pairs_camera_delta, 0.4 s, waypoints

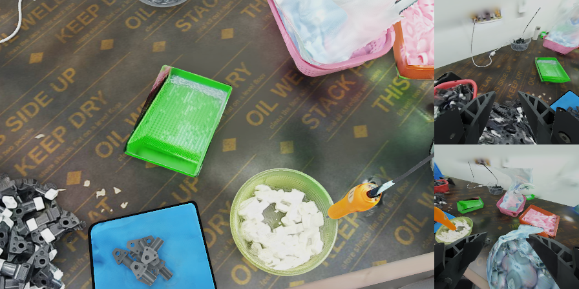R 470 -2 567, -47 -41 78, 81 -56 19, 79. L -431 25 589, 17 -46 87, 96 28 -4, 41. Camera 824, 0 -37 -93

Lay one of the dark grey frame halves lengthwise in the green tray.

L: position x=+90 y=-55 z=+69 rotation rx=-7.8 ry=-5.9 rz=+5.7 grip=-1
